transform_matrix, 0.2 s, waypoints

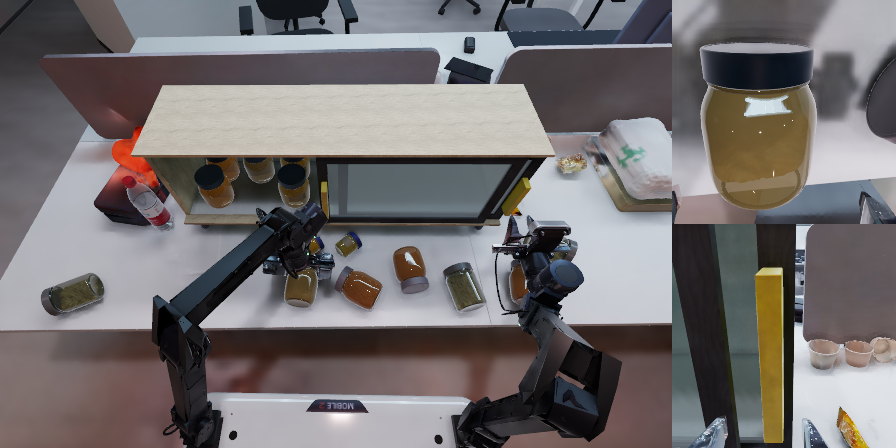R 437 -447 212, 100 1 1, 1 -100 0, 37. L 329 87 128, 4 -2 -100, -8 -100 2, 88. Camera 6 -15 891, 52 2 -85, 2 -100 -1
right matrix: -0.006 0.008 1.000 0.437 0.003 -1.000 0.009 -0.447 1.000 0.003 0.006 0.212; gripper: 0.037
left matrix: 0.996 -0.083 0.041 0.329 -0.082 -0.996 -0.023 0.087 0.043 0.019 -0.999 0.128; gripper: 0.088

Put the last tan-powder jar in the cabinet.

right matrix: -0.005 0.008 1.000 0.437 0.002 -1.000 0.008 -0.447 1.000 0.002 0.005 0.212; gripper: 0.036
left matrix: 0.996 -0.084 0.036 0.326 -0.083 -0.996 -0.015 0.089 0.037 0.011 -0.999 0.126; gripper: 0.089
